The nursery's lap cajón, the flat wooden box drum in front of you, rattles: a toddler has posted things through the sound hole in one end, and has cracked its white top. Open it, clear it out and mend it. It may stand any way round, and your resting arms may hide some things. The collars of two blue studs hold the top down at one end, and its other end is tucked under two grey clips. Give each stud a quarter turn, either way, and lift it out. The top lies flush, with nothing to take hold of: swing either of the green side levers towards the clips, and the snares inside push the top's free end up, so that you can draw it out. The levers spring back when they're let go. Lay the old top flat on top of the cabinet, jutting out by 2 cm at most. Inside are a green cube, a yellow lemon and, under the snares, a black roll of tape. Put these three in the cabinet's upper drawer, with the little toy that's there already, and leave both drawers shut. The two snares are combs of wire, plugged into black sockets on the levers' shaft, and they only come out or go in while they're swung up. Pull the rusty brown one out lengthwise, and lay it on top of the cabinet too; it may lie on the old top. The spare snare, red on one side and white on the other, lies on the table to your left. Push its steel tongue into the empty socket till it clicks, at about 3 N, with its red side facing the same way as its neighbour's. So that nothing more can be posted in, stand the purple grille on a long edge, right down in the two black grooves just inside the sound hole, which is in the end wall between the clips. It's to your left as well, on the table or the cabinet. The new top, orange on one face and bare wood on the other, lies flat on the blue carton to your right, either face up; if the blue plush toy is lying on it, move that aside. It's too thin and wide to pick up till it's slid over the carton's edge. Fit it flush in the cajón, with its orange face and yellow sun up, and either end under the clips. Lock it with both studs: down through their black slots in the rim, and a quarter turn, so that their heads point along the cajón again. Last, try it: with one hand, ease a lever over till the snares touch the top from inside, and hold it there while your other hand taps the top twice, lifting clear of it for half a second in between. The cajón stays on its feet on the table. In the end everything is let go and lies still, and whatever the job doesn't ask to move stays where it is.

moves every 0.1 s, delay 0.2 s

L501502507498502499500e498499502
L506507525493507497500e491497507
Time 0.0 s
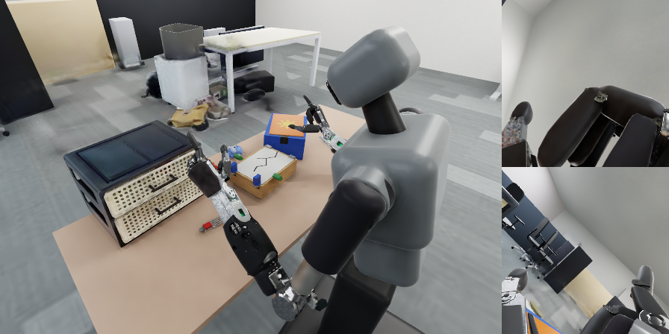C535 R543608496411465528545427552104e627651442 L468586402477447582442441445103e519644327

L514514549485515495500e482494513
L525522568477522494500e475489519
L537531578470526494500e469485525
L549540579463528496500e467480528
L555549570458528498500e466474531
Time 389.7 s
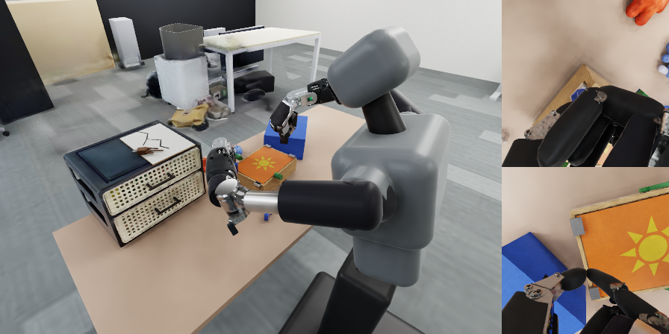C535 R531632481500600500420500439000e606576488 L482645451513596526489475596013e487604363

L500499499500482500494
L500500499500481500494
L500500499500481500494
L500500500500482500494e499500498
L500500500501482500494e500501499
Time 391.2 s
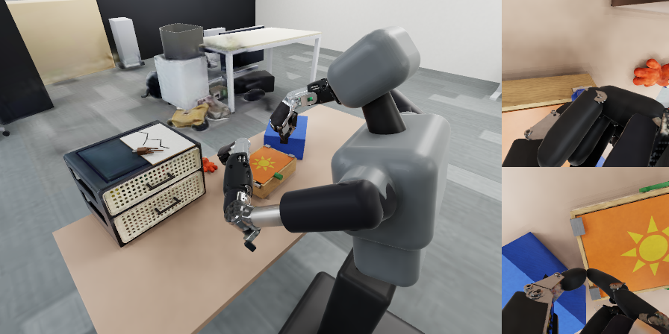C535 R531632481500600500420500439000e606576488 L482645451491596527423476559013e493617361

L500500500500500500526
L500500500500500500513
L500500500500500500506
hold
hold
L498483497506502496500
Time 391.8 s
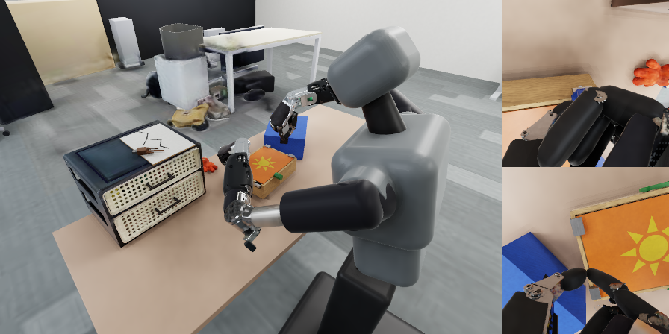C535 R531632481500600500420500439000e606576488 L482644451491596527423476559025e492617360

L496466495513504491500
L495476496509502494500
L498494499
hold
hold
L499500500500500502500e499499500
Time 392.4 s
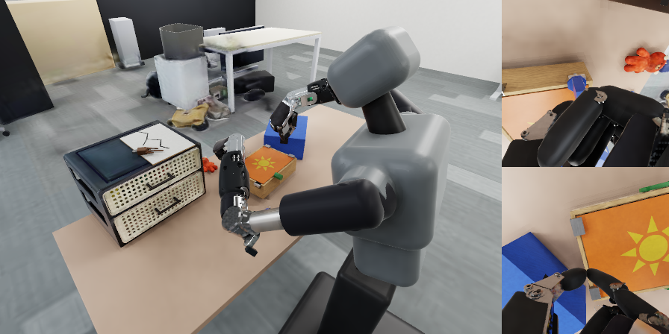C535 R531632481500600500420500439000e606576488 L481636450499592538423475559025e491617357

L496497501501502510500e497496499
L490493503502504521500e494491498
L487487504503507530500e491486496
L487482505504510538500e489483495
L491477506505513544500e488479493
L498475506505518548500e488476492
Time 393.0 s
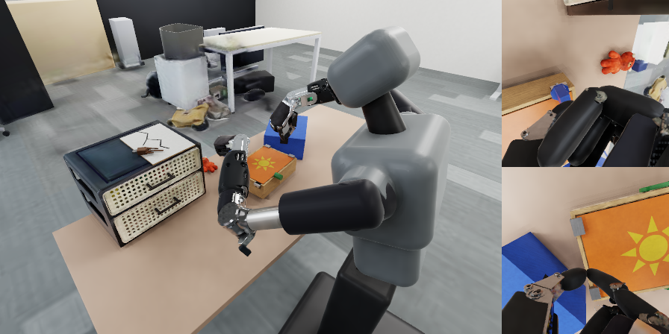C535 R531632481500600500420500439000e606576488 L476631451464582545447443563025e488612355

L507475505505523550500e488474490
L518479501504528550500e488472488
L529488496502532548500e489471487
L537500489500535545500e491470486
L541512481497538542500e493470486
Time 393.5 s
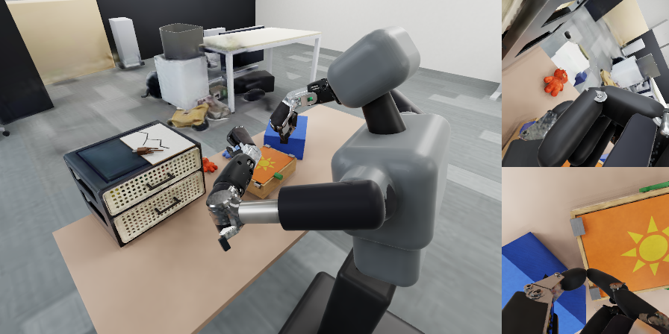C535 R531632481500600500420500439000e606576488 L482619453441526576542429557025e483599350

L542524470494539537500e495471485
L539534459490538532500e496472484
L534539451487536527500e498474484
L527539445486533521500e499477485
L520537443486529516500e500480486
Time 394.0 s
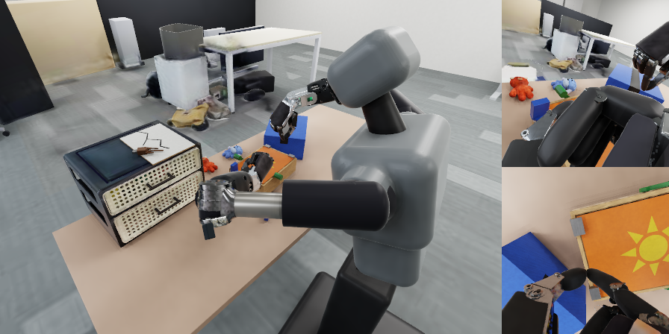C535 R531632481500600500420500439000e606576488 L504632436496514599598482506025e480585342

L514533445487525512500e501483488
L510526452488520509500e501486490
L506518463490514506500e501490492
L503509479494508503500e501494495
L501503492498503501500e500498498
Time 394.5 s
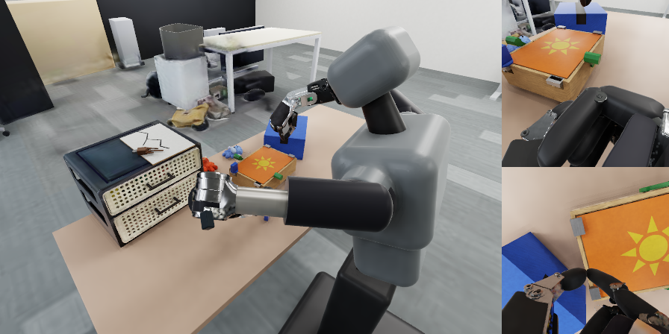C535 R531632481500600500420500439000e606576488 L512648410532538587594500466025e480577337

L500501497
hold
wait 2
L500507499500500500509
L500512500500500500509
L500514500500500500506
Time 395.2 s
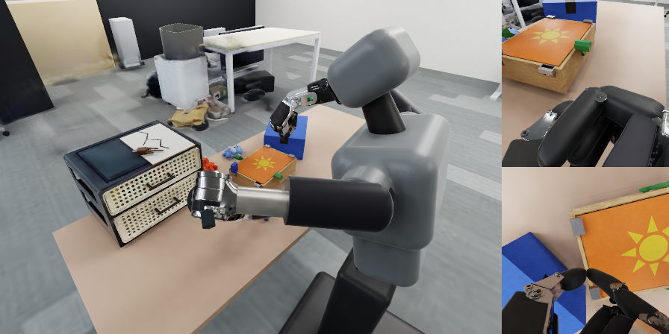C535 R531632481500600500420500439000e606576488 L512649408533539586593500464026e480576336

L500512500
L500511500
L500511500
L500509500
L499507500
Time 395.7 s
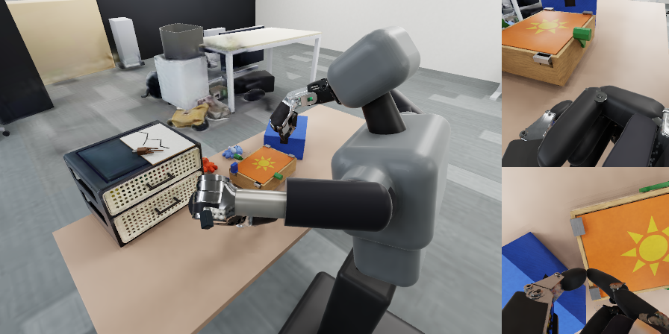C535 R531632481500600500420500439000e606576488 L512655408533539586593500464030e480580338

L499507500
L500508500
L500507500
L500506500
L500505500
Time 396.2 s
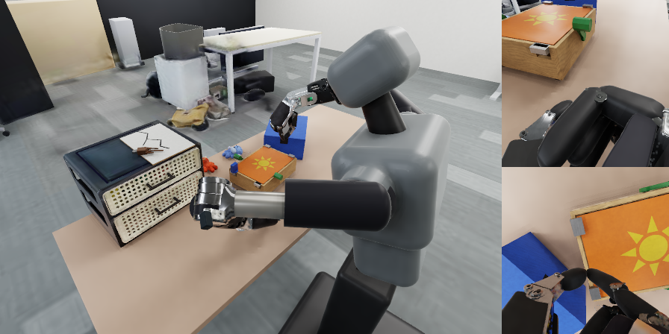C535 R531632481500600500420500439000e606576488 L512659408533539586593500464030e479583340

L500505500
L499505500
L499505500
L500504500
L500504500
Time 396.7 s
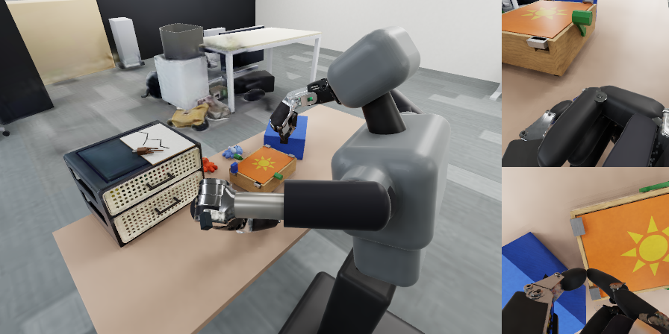C535 R531632481500600500420500439000e606576488 L512661408533539586593500464030e479584341

L500504500
L500505500
L500505500
L499504500
L499504500
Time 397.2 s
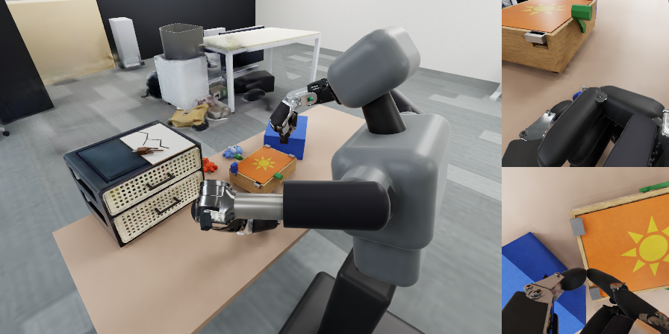C535 R531632481500600500420500439000e606576488 L512663408533539586593500464030e480586341

L500504500
L500502500
hold
hold
hold
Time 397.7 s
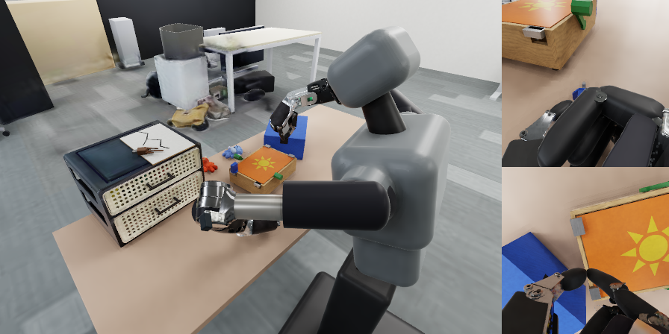C535 R531632481500600500420500439000e606576488 L512664408533539586593500464030e480587342

L500501500500500500467
L500500500500500500467
L500500500500500500494
L500500500500500500494
L500500500500500500494
hold
L500481500
L500462500
L498453508
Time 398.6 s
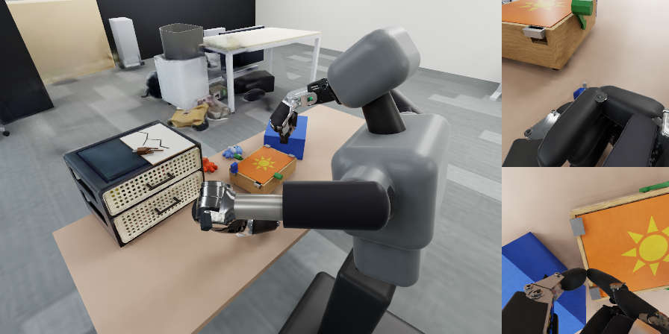C535 R531632481500600500420500439000e606576488 L512662408533540585593499464013e480584341

L497454515
L496455519
L496457519
L496457519
L496457520
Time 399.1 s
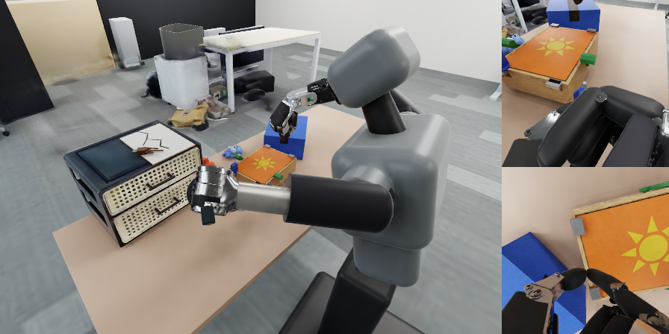C535 R531632481500600500420500439000e606576488 L510641413533540585593499464013e480573336

L498474512
L500491504
hold
hold
L499499502499499500494e500500500
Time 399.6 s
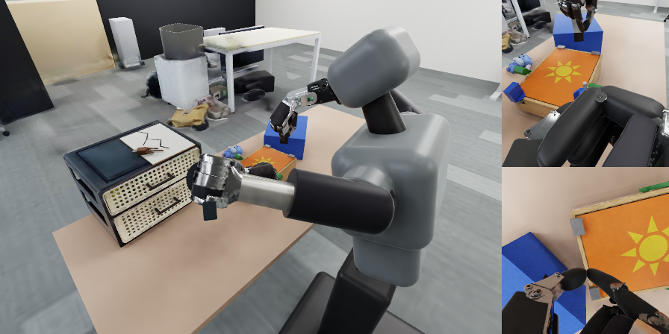C535 R531632481500600500420500439000e606576488 L509628419533539586593500464013e482567336

L496499507499494499494e500501502
L491498514498488497494e499502505
L487499520496484496494e499504508
L483499524495480495494e498505510
L481500525493477494494e498506511
L480502524490474493494e499507513
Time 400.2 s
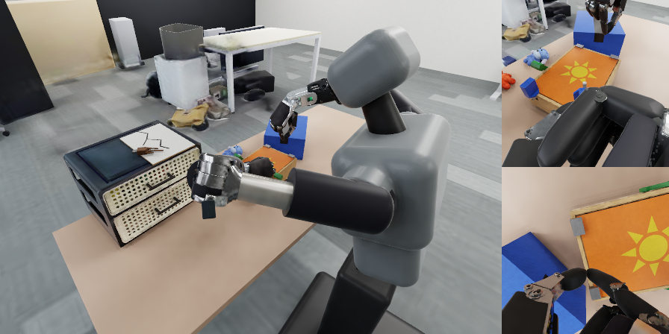C535 R531632481500600500420500439000e606576488 L504628426517543589598494484013e481568338

L480505521488473491494e499508514
L482508518486474490494e499510515
L486511514483474490494e499510516
L492512509480476488494e500510516
L499512504479479487494e500511516
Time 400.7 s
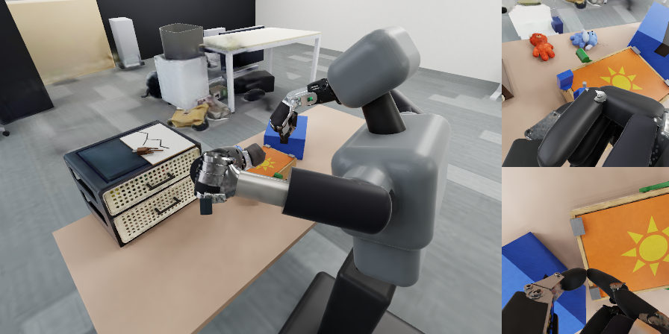C535 R531632481500600500420500439000e606576488 L494631437483563576592482536013e481572345

L504512500478482487494e501511515
L510511496477486486494e501511515
L515507494478490486494e502510514
L518504493479493487494e502510513
L519502493480496487494e502510513
